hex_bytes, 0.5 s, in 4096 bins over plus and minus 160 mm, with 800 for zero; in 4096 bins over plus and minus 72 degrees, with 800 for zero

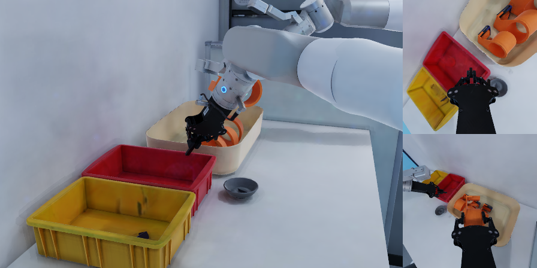R 116 244 1114, -76 57 -30, -28 13 95, 53. L -13 336 863, -44 81 39, 87 27 42, 8. Camera 453, 0 35 94, 100 0 0

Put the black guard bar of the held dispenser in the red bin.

764B6589C6D96A3962D3872B7629ED7C278E5E7FFF
